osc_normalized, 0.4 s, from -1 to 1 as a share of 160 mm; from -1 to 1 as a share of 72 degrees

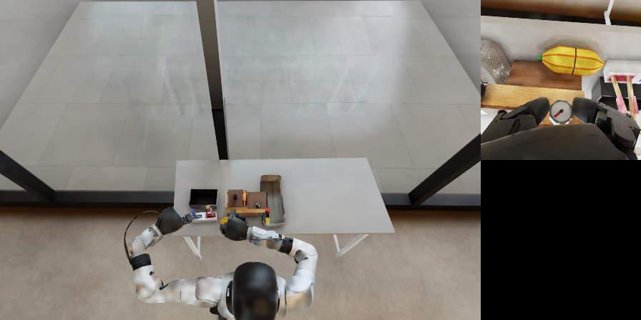R 279 76 124, 63 1 -78, -10 99 -6, 24, tips -20 84 123, -18 115 116, -53 60 56. L 241 282 174, 30 -12 -95, 48 -84 25, 47, tips 4 55 129, 5 110 133, 42 40 58. Camera -97 22 1204, 53 4 -85, 5 -100 -1

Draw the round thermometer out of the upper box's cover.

[0.034, -0.318, 0.149, 0.019, 0.020, -0.142, 0.77, 0.000, 0.000, 0.000, 0.000, 0.000, 0.000, 0.000, 0.000, 0.000, 0.000, 0.000, 0.000, 0.000, 0.000, 0.000, 0.06, 0.000, 0.000, 0.000, 0.000, 0.000, 0.000, 0.000, 0.000, 0.000]
